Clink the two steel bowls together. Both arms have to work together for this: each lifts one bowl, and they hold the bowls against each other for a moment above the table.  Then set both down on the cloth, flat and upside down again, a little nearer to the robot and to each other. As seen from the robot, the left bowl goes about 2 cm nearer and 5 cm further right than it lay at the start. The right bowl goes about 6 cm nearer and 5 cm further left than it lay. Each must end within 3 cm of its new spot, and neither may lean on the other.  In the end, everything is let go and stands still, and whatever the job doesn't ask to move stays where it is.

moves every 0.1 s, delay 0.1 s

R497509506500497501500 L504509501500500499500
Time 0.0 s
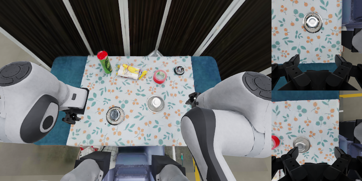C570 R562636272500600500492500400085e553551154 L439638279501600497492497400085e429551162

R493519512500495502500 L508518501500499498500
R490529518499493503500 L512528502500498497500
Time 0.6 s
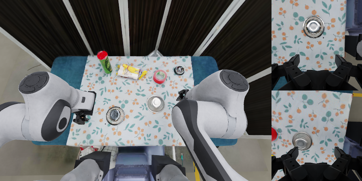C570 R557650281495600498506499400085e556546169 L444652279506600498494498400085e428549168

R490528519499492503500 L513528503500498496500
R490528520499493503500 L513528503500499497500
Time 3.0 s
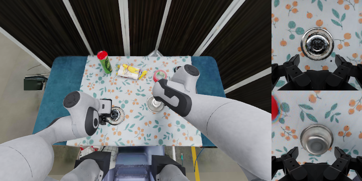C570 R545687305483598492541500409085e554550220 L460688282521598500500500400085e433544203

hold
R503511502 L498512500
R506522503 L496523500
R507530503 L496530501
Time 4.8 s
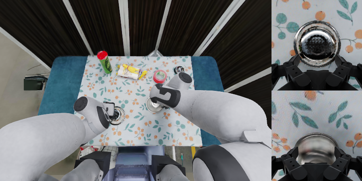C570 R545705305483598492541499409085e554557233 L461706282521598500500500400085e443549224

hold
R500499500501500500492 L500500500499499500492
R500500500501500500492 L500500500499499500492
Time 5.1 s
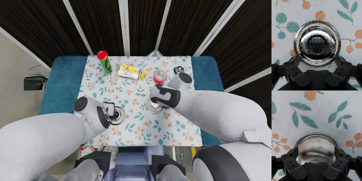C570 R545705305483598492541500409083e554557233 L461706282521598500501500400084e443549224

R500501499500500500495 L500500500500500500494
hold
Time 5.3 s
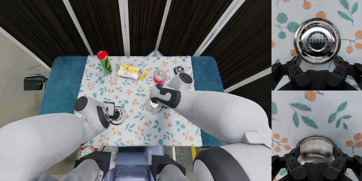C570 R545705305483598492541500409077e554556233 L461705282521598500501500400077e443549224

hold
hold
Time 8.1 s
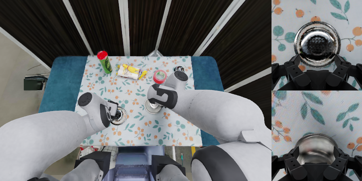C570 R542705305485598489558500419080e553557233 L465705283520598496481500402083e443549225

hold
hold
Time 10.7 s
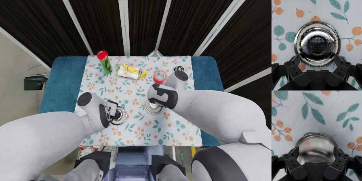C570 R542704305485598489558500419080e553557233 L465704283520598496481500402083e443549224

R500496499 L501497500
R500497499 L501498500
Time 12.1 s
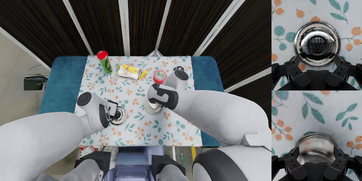C570 R542703305485598489558500419080e553556232 L465704283520598496481500402083e442549223

R495482495 L505485501
R492476493 L507481501
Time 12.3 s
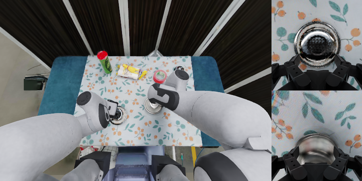C570 R542700304485598489558500419080e553555230 L465702283521598496481500402083e441548221

R486467487 L514473504
R483464483 L518470505
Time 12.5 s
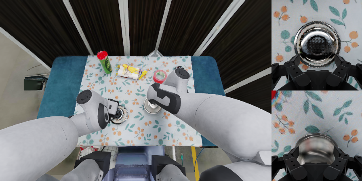C570 R539694302485598489558500419080e553552224 L467697284521598496481500402083e439546217

R479462479 L522469506
R478462479 L523469506
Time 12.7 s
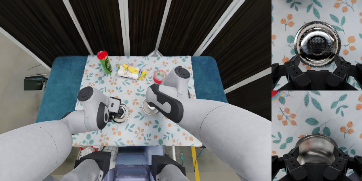C570 R535686299485598489558500419080e553549216 L472690286521598496481500402083e437545212

R481466482 L519472505
R484470485 L516475505
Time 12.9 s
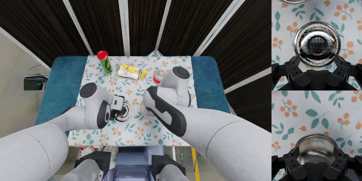C570 R531678294485598489558500419080e553546208 L476684287521598496481500402082e436544208

R491480491 L509483503
R495488495 L505490502
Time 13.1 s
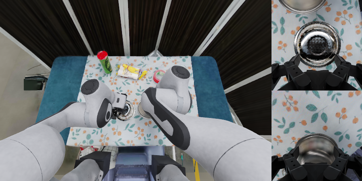C570 R528672292485598489558500419080e553545202 L479679288521598496481500402082e435544205

R499496499 L501497500
hold
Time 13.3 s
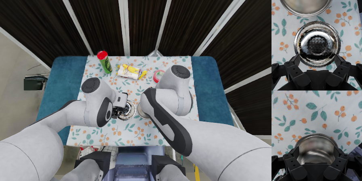C570 R527670291485598489558500419080e553544199 L480678288521598496481500402082e435544205

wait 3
R497500501 L502499500
R495500501 L505499500
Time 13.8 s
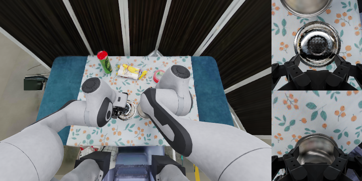C570 R527670291485598489558500419080e553544199 L480678288521598496481500402082e435544204

R494501501 L506500500
R495501501 L505501500
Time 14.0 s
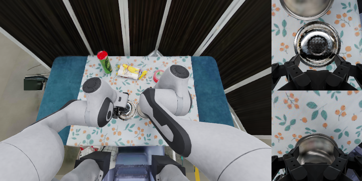C570 R526670291485598489558500419080e553544199 L481677288521598496481500402082e435544204

R497501501 L503501500
R497501501 L503501501
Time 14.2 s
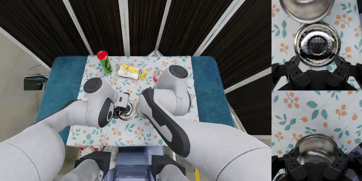C570 R525670291485598489558500419080e553544199 L482677288520598496481500402082e435544204

R498501501 L502501501
R498501501 L502501500
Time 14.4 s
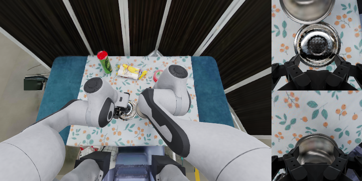C570 R525670291485598489558500419080e553544199 L482677288520598496481500402082e435544205

R499501501 L502501500
R499501501 L502501500
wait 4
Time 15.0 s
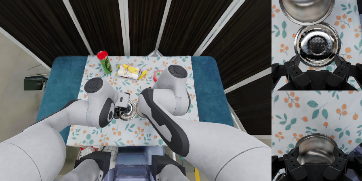C570 R524670291485598489558500419080e553544200 L482677288520598496481500402082e435544205

hold
hold
hold
R499500500
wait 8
L501500501
R498500500
hold
L502499500
L502499500
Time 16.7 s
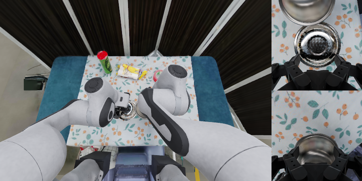C570 R524670291485598489558500419080e553544200 L482678288520598496481500402082e435544205

L502499500
L502499500
L502499500
L502499500
L502499500
L502499500
L502499500
L502499500
L502499500
L502499500
L502499500
L502499500
L502499500
L502499500
R499500499
R500500499 L501499500
hold
R501500499 L500499500
R503500499 L498499500
R505500499 L496499500
R510507500 L492503495
R514513500 L488507490
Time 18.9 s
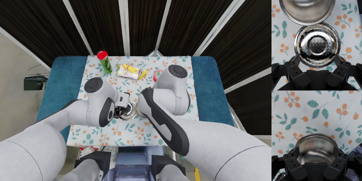C570 R525671291484598489558500419079e553544200 L482678288521598496481500402082e435544205

R517525502 L483516484
R517531502 L483522483
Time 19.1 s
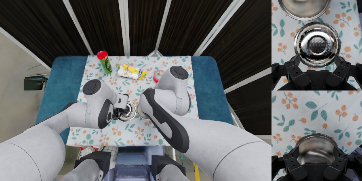C570 R527674291484598488558500419079e553545202 L480680286521598496481500402082e435544205

R515531502 L485522484
R512531502 L489525488
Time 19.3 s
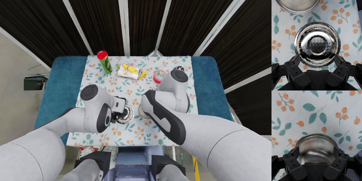C570 R530681291485598488558500419079e553546207 L477684282521598496481500402082e435544205

R509530502 L492526492
R508529501 L493527493
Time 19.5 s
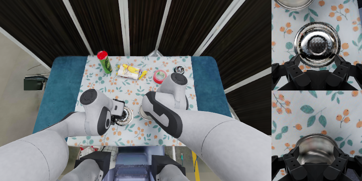C570 R531687291484598488558500419079e552547212 L475689280521598496481500402082e436544208

R507520501 L494519495
R505514502 L496513497
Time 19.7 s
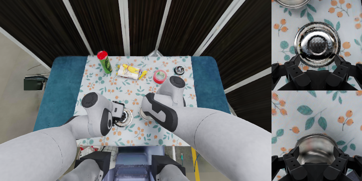C570 R532694291485598488558499419079e551549217 L474694279520598496481500402082e439545212

R504512501 L497512498
R504514501 L497513498
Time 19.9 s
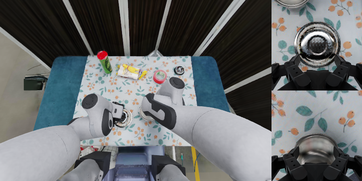C570 R532696291485598489558500419079e551550219 L474697279521598496481500402082e440546214

R504510502 L498510499
R503506502 L498507500
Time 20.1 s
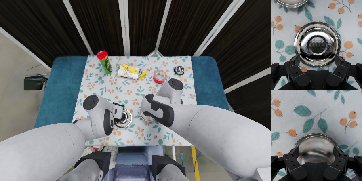C570 R532699291485598488558500419079e551551222 L474699278521598496481500402082e442547217

R503506501 L498507499
R504507501 L498508499
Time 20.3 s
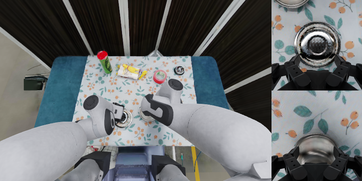C570 R532700291485598489558500419079e551551223 L474700278521598496481500402082e443547218

R504507501 L498507499
R504505502 L498506500
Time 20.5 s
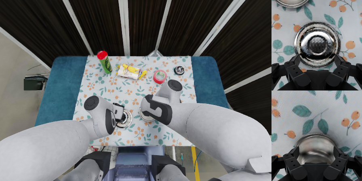C570 R532702291485598489558500419079e550552224 L474702278521598496481500402082e444548220

R503505501 L498506499
R503503501 L498504499
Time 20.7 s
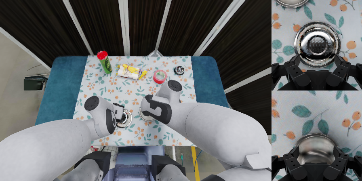C570 R532703291485598489558500419079e550552225 L474703278521598496481500402082e445548221

R503501501 L498502499
R503499502 L498500500
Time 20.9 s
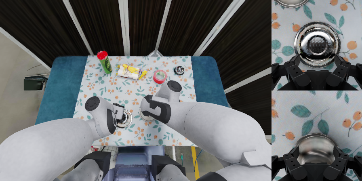C570 R532704291485598489558500419079e550553226 L474704278521598496481500402082e445549222

R504499501 L498500499
R504499501 L498500499
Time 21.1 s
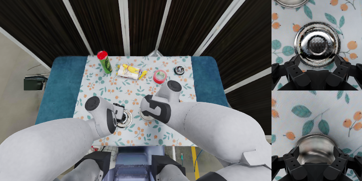C570 R532704291485598489558500419079e550553226 L474704278521598496481500402082e445549222

R504499500 L497500499
R503499500 L497500499
R503499500 L498500499
R503499500 L498500499
R504499500 L497500499
R504499500 L497501499
R503499500 L497501498
R502499500 L497501498
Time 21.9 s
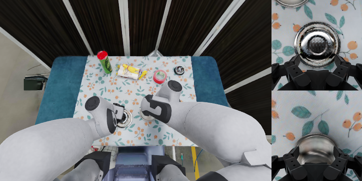C570 R533704291485598489558500419079e550553226 L474704279521598496481500402082e445549222

R502499500 L497500499
R502499500 L498500499
L498500499
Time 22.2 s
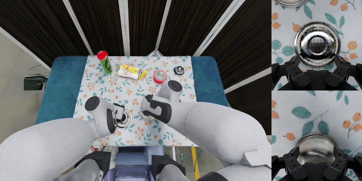C570 R533704291485598489558500419079e551553226 L474704278521598496481500402082e445549222

L498500499
L497500499
R501501500500500500514 L497501499499500500514
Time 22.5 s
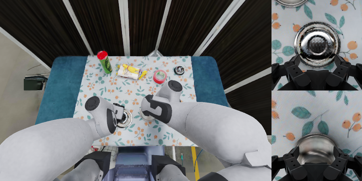C570 R533703291485598489558500419079e551553226 L474704278521598496481500402082e445549222

R501501500500500500506 L497501499
R502480502500500500506 L494481499
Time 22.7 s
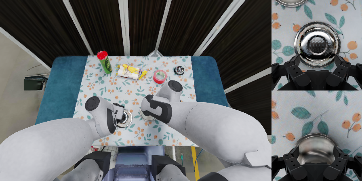C570 R533703291485598489558500419082e551552225 L474704278521598496482500402084e445548222

R504460503 L492460500
R504443503 L491443498
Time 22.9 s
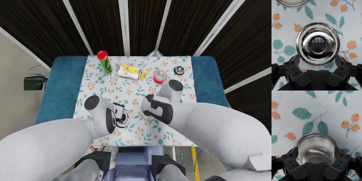C570 R534699292485598489558500419085e551551222 L474699279521598496482500402085e442547217

R504446500 L491445496
R502474499 L494472497
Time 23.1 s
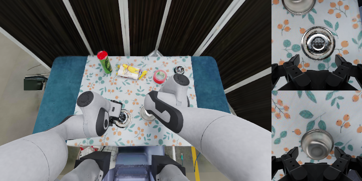C570 R535686293484598489558501419085e553547212 L473687279522597496482501402085e434544205

R501495500 L496494498
R501507501 L496508497
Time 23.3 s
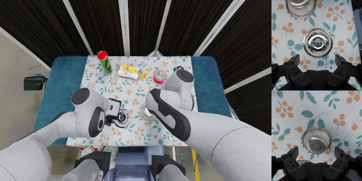C570 R535681292485598489558500419085e553546207 L472681279522598496481500402085e431544198

R500503502 L497504499
R499498501 L498500499
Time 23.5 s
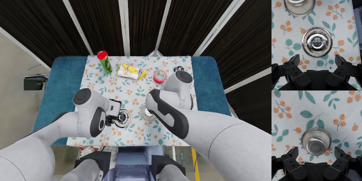C570 R535683292485598489558500419085e553546209 L472683279521598496482500402085e431544200

R499498500 L498500498
L497500498
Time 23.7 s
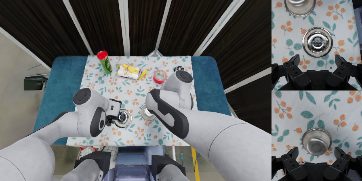C570 R535682293485598489558500419085e553546209 L472683279521598496482500402085e431544200

L497500498
L497500498
L497500498
L497500498
L497500498
L498500499
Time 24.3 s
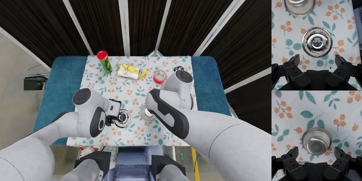C570 R535682292485598489558500419085e553546208 L472682279521598496482500402085e431544199

hold
hold
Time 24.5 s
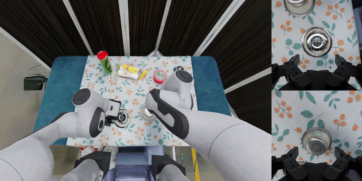C570 R535682293485598489558500419085e553546208 L472682279521598496482500402085e431544199

hold
hold
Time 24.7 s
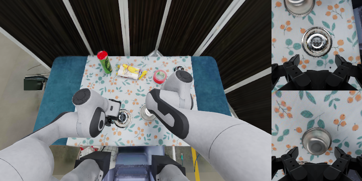C570 R535682293485598489558500419085e553546208 L472682279521598496481500402085e431544199

hold
hold
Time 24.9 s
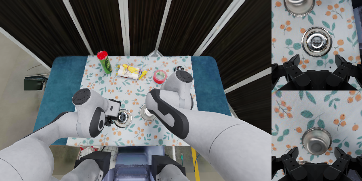C570 R535682293485598489558500419085e553546208 L471682279521598496481500402085e431544199

hold
hold
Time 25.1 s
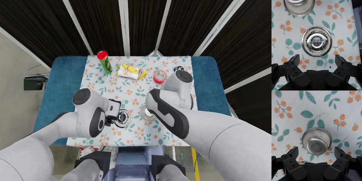C570 R535682293485598489558500419085e553546208 L471682279521598496481500402085e431544199

hold
hold
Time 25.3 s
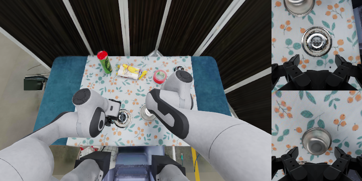C570 R535682293485598489558500419085e553546208 L471683279521598496481499402085e431544199

hold
hold
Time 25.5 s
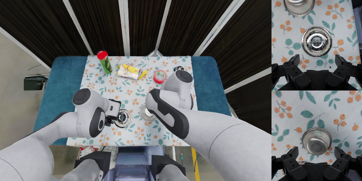C570 R535682293485598489558500419085e553546208 L471683279521598496481499402085e431544199

done
